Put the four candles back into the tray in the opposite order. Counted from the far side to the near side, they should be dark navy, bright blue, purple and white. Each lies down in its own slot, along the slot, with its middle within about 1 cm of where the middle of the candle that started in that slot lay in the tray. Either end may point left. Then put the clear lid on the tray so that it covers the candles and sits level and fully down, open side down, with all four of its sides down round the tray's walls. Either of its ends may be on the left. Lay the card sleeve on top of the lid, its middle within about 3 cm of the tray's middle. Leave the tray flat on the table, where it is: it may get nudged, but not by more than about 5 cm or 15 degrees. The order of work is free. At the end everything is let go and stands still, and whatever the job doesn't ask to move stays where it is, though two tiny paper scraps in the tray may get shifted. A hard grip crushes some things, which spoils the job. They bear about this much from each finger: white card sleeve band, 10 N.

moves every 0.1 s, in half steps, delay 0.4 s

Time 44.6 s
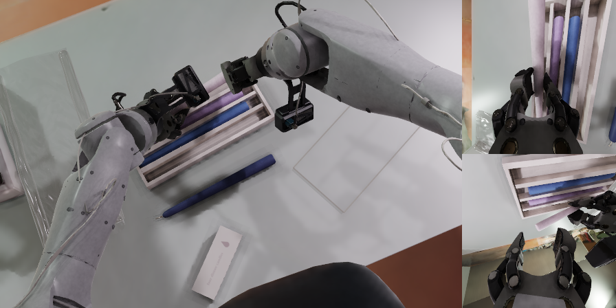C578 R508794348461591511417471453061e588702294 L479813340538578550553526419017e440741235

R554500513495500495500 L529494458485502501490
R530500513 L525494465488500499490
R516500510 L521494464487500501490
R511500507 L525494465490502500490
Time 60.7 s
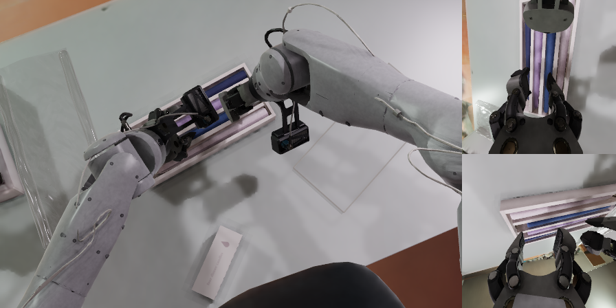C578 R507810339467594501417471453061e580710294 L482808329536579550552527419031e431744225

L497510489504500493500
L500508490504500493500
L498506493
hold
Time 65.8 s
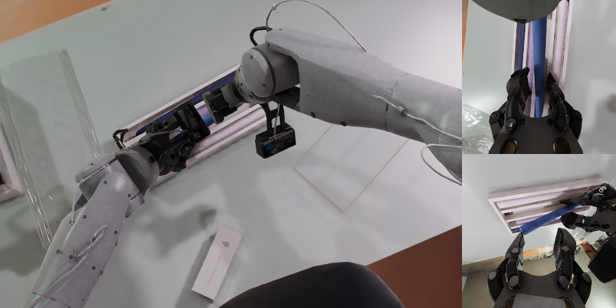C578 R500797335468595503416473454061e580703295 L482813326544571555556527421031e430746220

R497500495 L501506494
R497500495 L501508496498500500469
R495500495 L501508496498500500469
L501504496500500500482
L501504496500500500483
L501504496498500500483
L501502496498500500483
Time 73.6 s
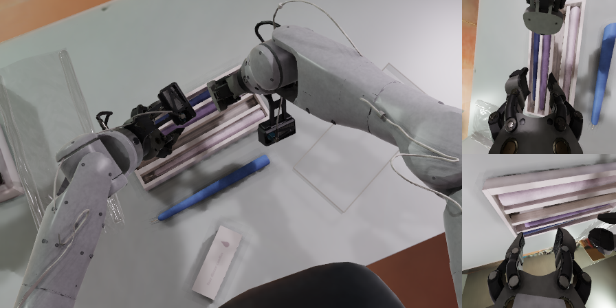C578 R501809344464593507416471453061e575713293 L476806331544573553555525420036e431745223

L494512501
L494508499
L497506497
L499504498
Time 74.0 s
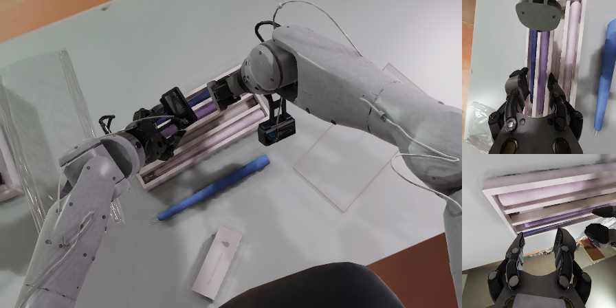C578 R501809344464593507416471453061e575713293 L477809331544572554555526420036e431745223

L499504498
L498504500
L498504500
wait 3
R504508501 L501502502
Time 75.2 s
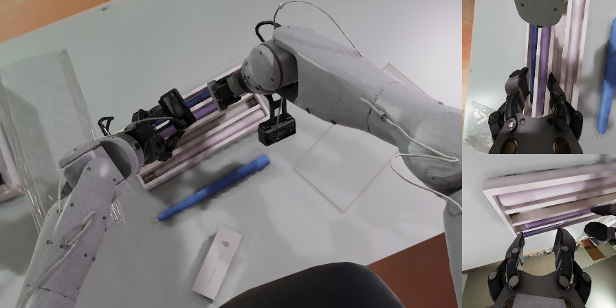C578 R501810345464593507416471454061e575713293 L476811331544572554555526421036e431745223

R500510500 L501502502
R500508498 L501504502
R500506498 L501504502
R499506498 L501504502
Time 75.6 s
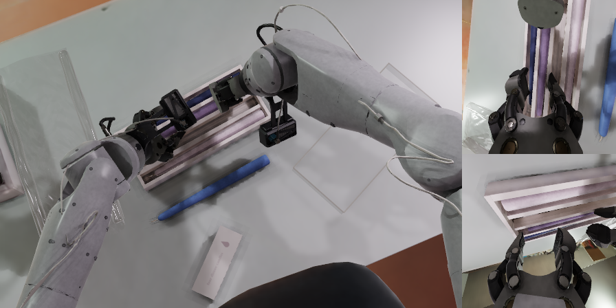C578 R502813345465593508416472454061e574715292 L476813331544572554555526421036e431745223

R495504497 L500506500
R491502494 L500508500
R489502493 L500508500
R489502493 L499508498
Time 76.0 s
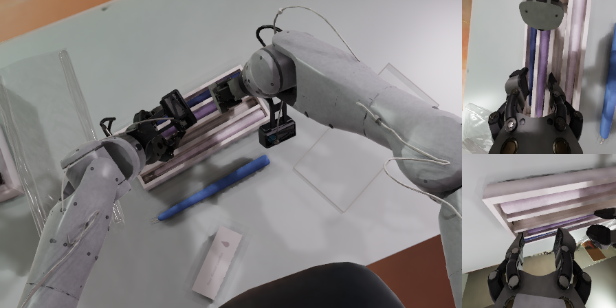C578 R501814345465593508416472454061e573716292 L477813331544571554555526421036e432745223

R489502493 L499508496
R489500493 L499508496
R489500493 L499508496
R489500493 L499508496
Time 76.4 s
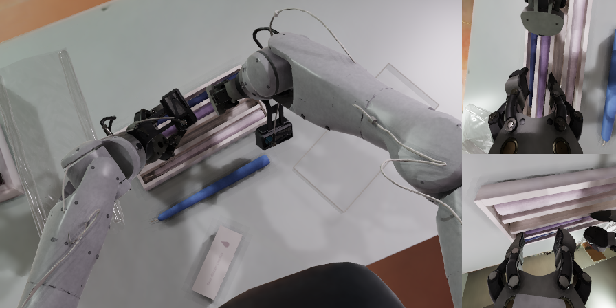C578 R500815344465593508416472453061e572716292 L477813332545571555555526421036e432745224

R491500494 L499508496
R493500494 L499508496
R493500494 L499508496
R493500494 L499508496
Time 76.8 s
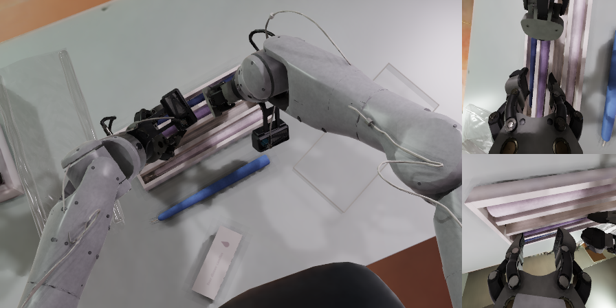C578 R498815343465593508416473454061e571716291 L477813332545571555555526421036e432745224

R493500494 L499508496
R495500495 L499508496
R495500495 L499508496
R495500495 L499508496
R493494494 L499508496
R491488494 L499508496
R491476494 L499508496
R489468493 L499508496
R487462493 L499508496
R486462490 L499508496
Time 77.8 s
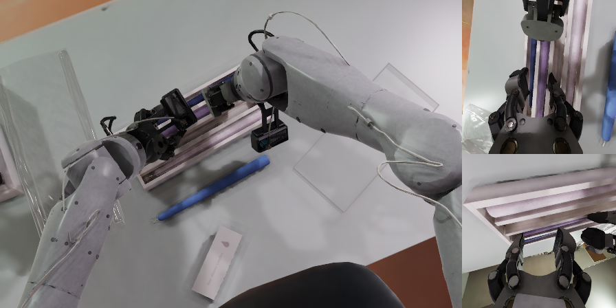C578 R498814343466594509415473454061e571716292 L477813332545571555555526421036e432745224

R484460488 L499508496
R484460488 L499508496
R482460487 L499508496
R481462487 L499508496
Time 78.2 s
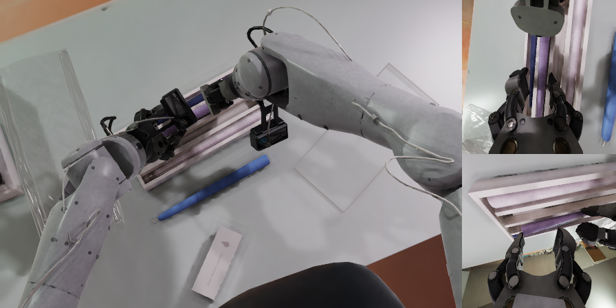C578 R498809343466594509415474454061e573712293 L477813332544571555555526421036e432745224

R481462485 L499508496
R479462485 L499508496
R485476486 L499508496
R490490489 L499508496
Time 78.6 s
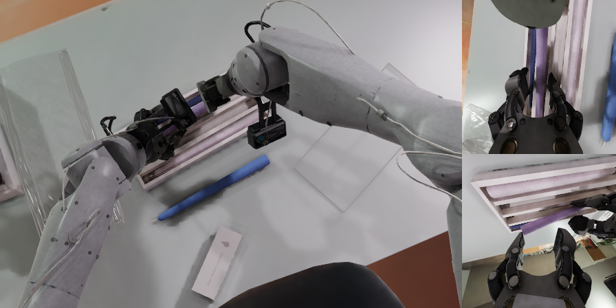C578 R496802342466594509415474454061e575708294 L477813332544571555555527421036e432745224

R494498490 L499508496
R494498492 L499508496
R494500492 L499508496
R494500492 L499508496
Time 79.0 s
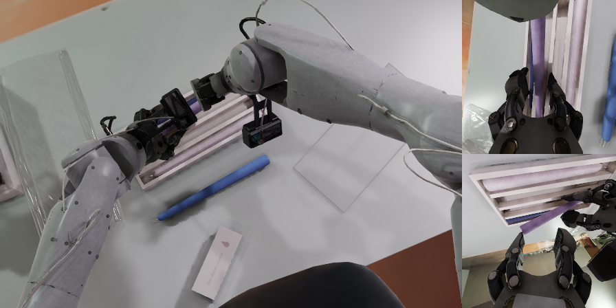C578 R494797341466593509415473454062e575705294 L477813332544571555555527421036e432745224

R496498493 L499508496
R496500493 L499508496
R494500490 L499508496498498501464
R492500490 L499508496498498501464
R496500493 L501506496498500500478
L503502497500500500483
L501502496500500500483
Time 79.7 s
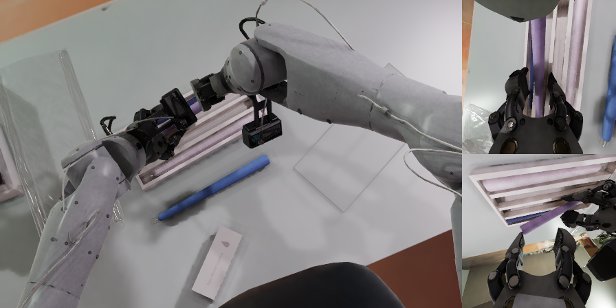C578 R494797341465593509416473454061e575705294 L477813332544571555556526421030e432745224

R499500498 L503502497498500500483
L503502497
L502502499
hold
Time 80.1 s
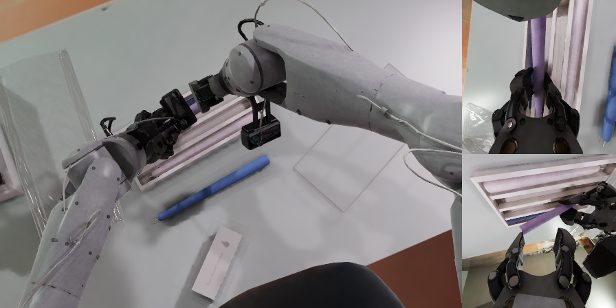C578 R493796340465593508416473453061e575705294 L476814332543571555556527421018e432746224

hold
R525494508 L508498502
R552486521 L513492505
R568482533500500498500 L517488506
R577488537499500498500 L515486508499502504490
R579494532497500497500 L516482512498502508490
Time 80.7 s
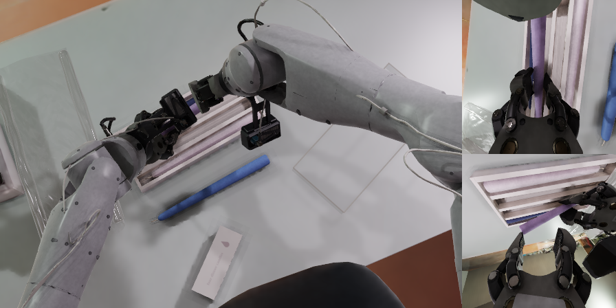C578 R493796340465593508416472453061e576704294 L476814331543572555556526421018e432746224

R585500533497502495500 L518480513496500509490
R557498526 L514484510499500506490
R554500524499502498500 L510484509495502511490
R559502521 L505486505491500518490
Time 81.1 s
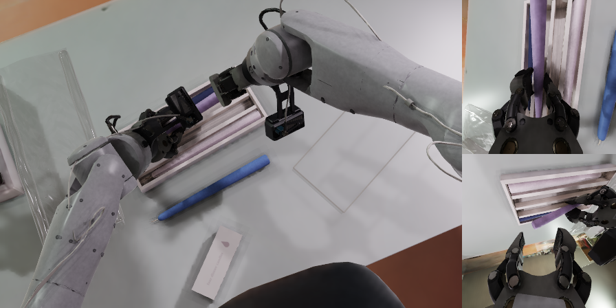C578 R504794343464593504418471451061e583702295 L478813332542574553555526421018e434746225

R566504526499502496500 L510480509492502517490
R545500519 L509486506496502509490
R521498515 L510490494489500503490
R512498511 L509496480479500501490
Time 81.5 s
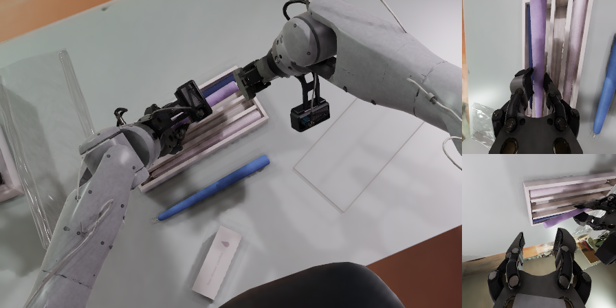C578 R515794345465594501418470451061e588701295 L480812332535580549553526420018e436745228

R512498509 L512492484482502500490
R512500509 L505492495492500500490
R510500509 L505494495494500501490
R508500508 L506494493492500500490
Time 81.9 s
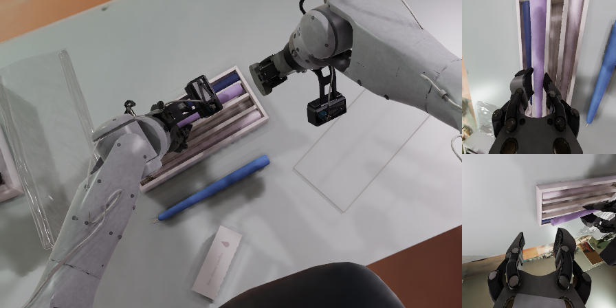C578 R521795347466594500418470452061e590701294 L481811331530586541551522417018e438743232

R506498508 L508492494490500500490
R505498505 L504494493490500500490
R503500503 L506494493492500500490
L504494493492500500490e497484514
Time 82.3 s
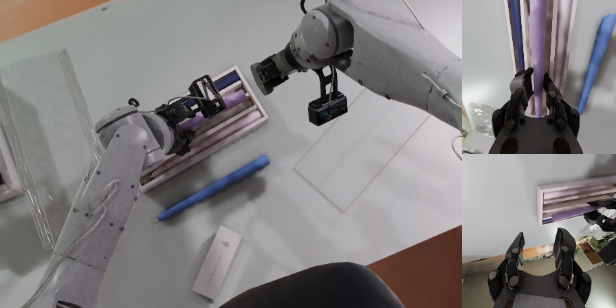C578 R521795347467594500417471452061e591701294 L483810328530590533550515415018e440742234

L505494497e493484513
L495496503
L495498503
L497498503
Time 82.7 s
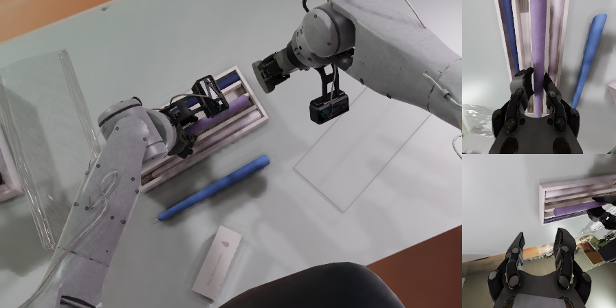C578 R522794348467594501417471452061e591701294 L484810325530592526550508414018e442741235

L497496503
L498498501
hold
hold
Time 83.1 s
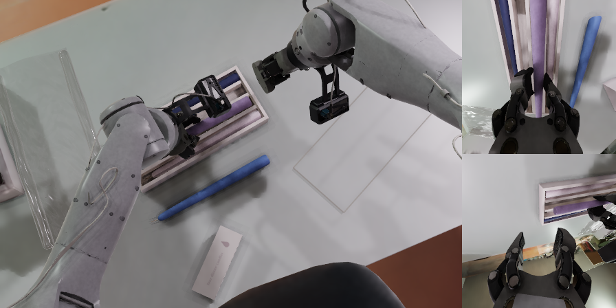C578 R522794348467594501417471452061e591701294 L484810325530592525550507414018e441740237

hold
hold
L503510505497500503490
L504518509496500507490
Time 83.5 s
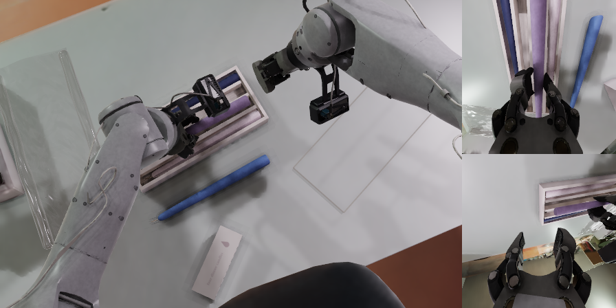C578 R522794348467594501417471452061e591701294 L484810325530592525550507414018e441740237

L508516508496500507490
L509514506496500507490
L507512504496500507490
L510510502497502505490
L509508504497502503490
L511506505497500503490
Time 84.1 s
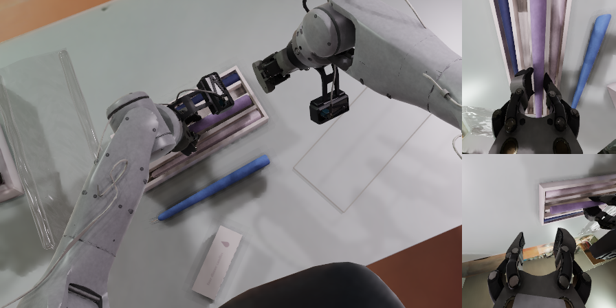C578 R522794348467594501417471452061e591701294 L485812327526594523550508414018e444739240

L511504505
L507502504500500502514e505488512
L503502503500500502511e500490508
L498500501500502502508
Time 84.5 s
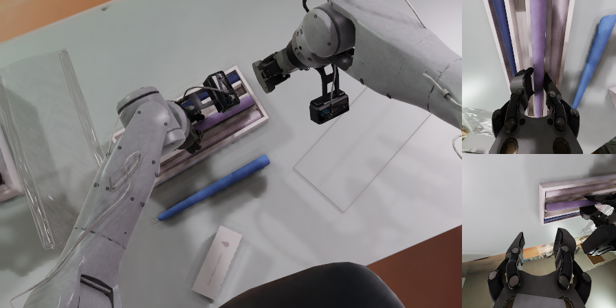C578 R522794348467594501417471452061e591701294 L486814327522595521550507413018e448737242

L499502498
hold
hold
hold
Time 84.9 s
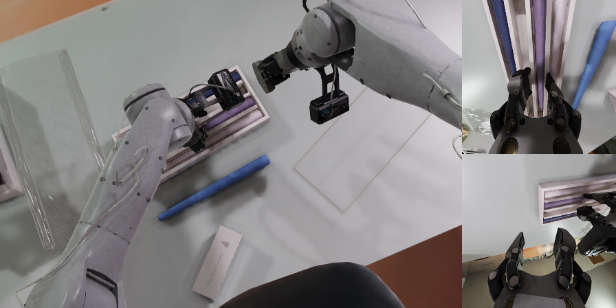C578 R522794348467594501417471452061e591701294 L487814328521596520550508414027e449736244

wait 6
R500500500485538501500 L512490476498500500509
R500500500473576502500 L526478451496500499509
R498498500479558501500 L524482461499500498506
R499500498483546502500 L525492457499500498500
R496498501481552502500 L525498448496500499500
R496500499481550502500 L529500449495500497500
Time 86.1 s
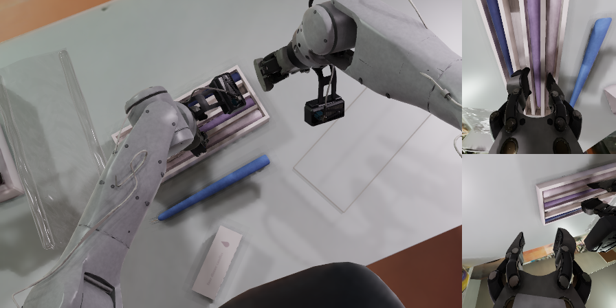C578 R522795349468595501409469472061e591702294 L488813324521596519549506413033e448737242

R496500501485540502500 L522500460
R498500500491522502500 L512500478
R500500502491524502500 L511500482498500500500
R500498502489532502500 L511500480
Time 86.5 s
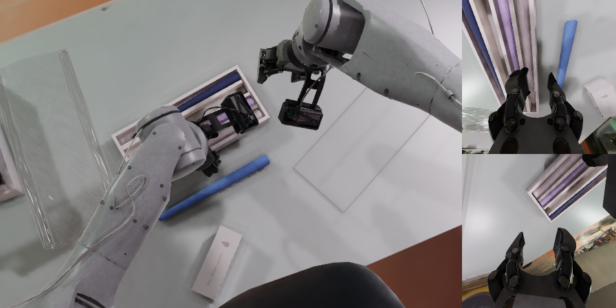C578 R522794349468595500406468514061e593705294 L494812315522596517549504413036e444742237

R498498500489530502500 L512500478e486496499
R496500499491524502500 L509500482498500500500e483492502
R496500499493520502500e498494501 L502498490
R499500498494518501500e495486503 L504496493
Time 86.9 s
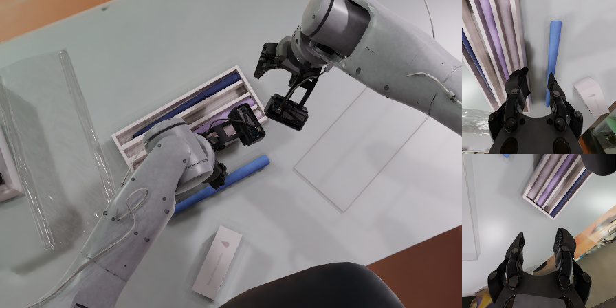C578 R522795349467595500412470536061e593707293 L497812309522596515550502413036e443744234

R501498502496516499500 L504498491
R496496501494514501500 L505500489
R496498499494514501500 L504500491498500500500e490490506
R498500501498510501500 L503500495e490488508
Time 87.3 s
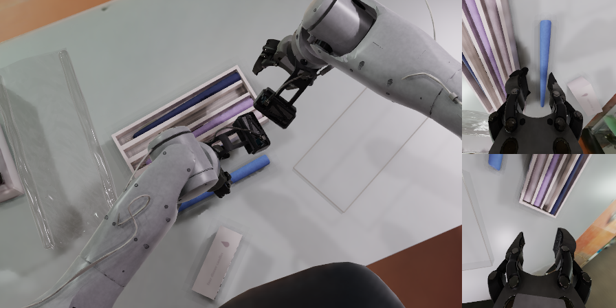C578 R522795349466594500421472554061e594708293 L499812306523596514550501413036e441743233

Re495488503 L497498503
Re495484503 L497498503
R501498502 L499498504
R496496501 L499498504
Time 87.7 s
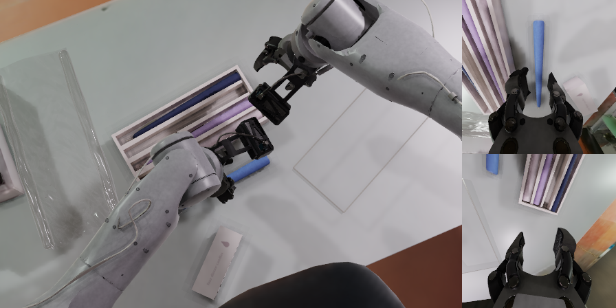C578 R522794349467595500426474562061e594708293 L500812303523596513549500413036e440743233

R496496501 L499498504
hold
hold
hold
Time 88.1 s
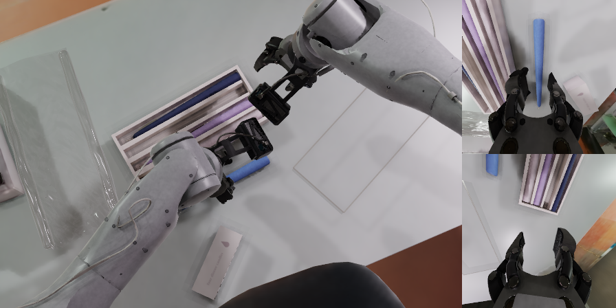C578 R522795349467594500427474563061e594707293 L500812303523596513549500413036e439742233

hold
R500500500485542501500 L489514493
R500500500469584501500 L477530486
R501504494461604501500 L469540476500502500500
R506506493454614501500 L471540474
R511504490449626500500e498502500 L482536481
R514506487443634498500e498506500 L491532487
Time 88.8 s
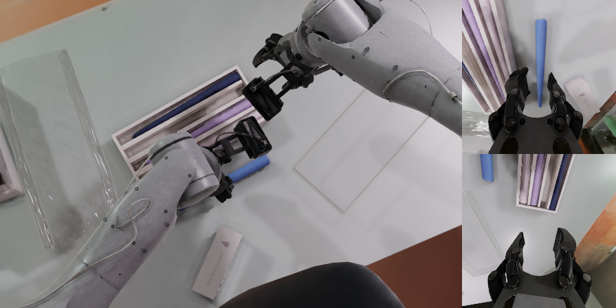C578 R522794350466594502439477575061e594708293 L498813303523596514550501413036e438742233

R514506483441634498500 L496522493
R509504482445626499500 L498516493
R501504488456608502500 L501510496
R499502496465598502500 L503510495
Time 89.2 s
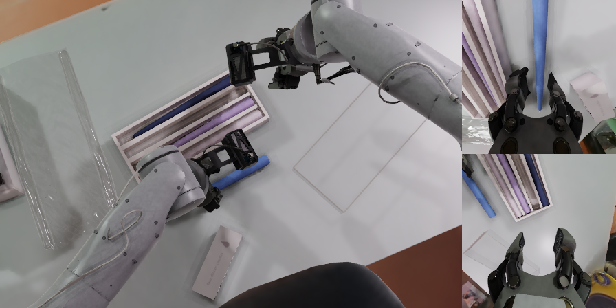C578 R521794351464593504498495600061e594711293 L494820300523596514549501413036e436744229

R495502505479554501500 L503506497498502500464
R488502514493510502500e475518500 L503504497498502500465
R487502518e471514501 L501504496498500500478
R488502514 L501502496500500500485
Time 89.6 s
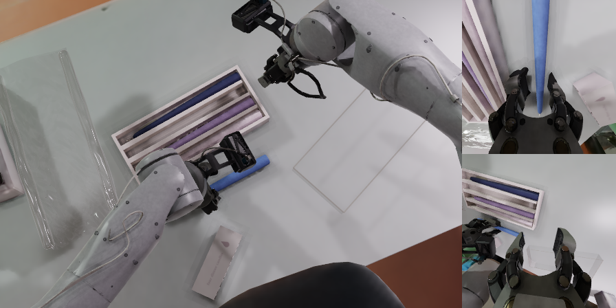C578 R523794350466594502575526561061e593713292 L493823300523596514549501413036e436744229

R491502510 L501502496500500500485
R491500510 L501502494500500500485
R493500511 L501502496
R493500513
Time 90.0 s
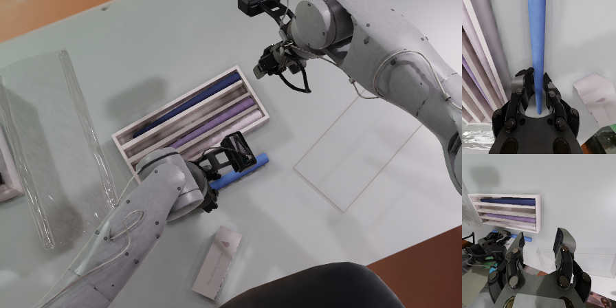C578 R521795352465594501582530548061e590716292 L493823300524596514549501413016e436744229

R494498509
R497498505
hold
hold
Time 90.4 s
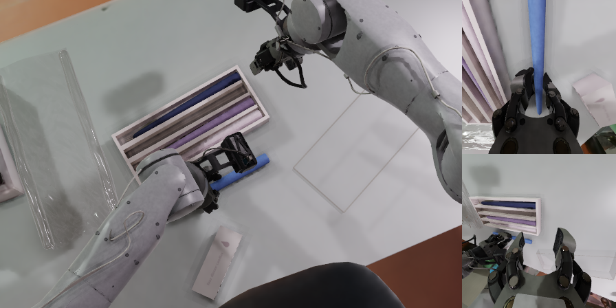C578 R520795354466594500582530548061e586716292 L493823300524596514549501413016e436744229

hold
hold
L499466498
L499430498
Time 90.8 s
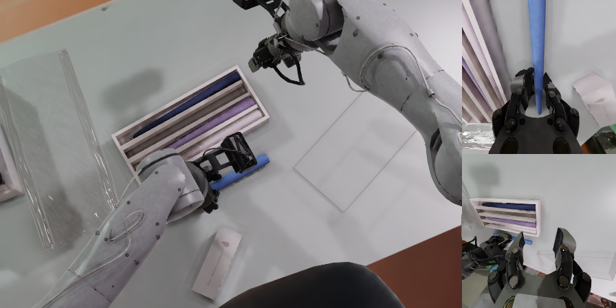C578 R519795355466594500582530548061e584716292 L493823300524596514549501413016e436744228

L495408528
L487406552506500501490
L478444571509500504490
L479480575511500505490
L474502574508498508490
